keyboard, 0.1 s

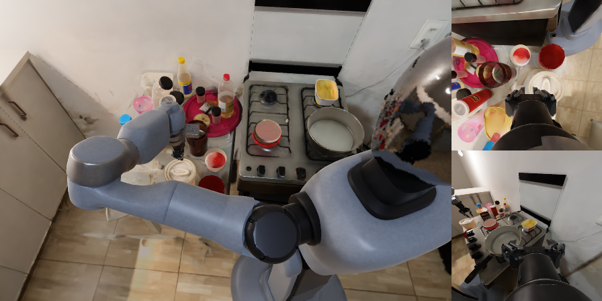R 618 730 653, -54 59 60, 74 -1 67, 102. L -174 956 560, 0 99 13, -3 13 -99, 27. Camera 1113, 0 85 52, 100 0 0

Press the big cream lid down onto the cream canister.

L> a2 r1 s8
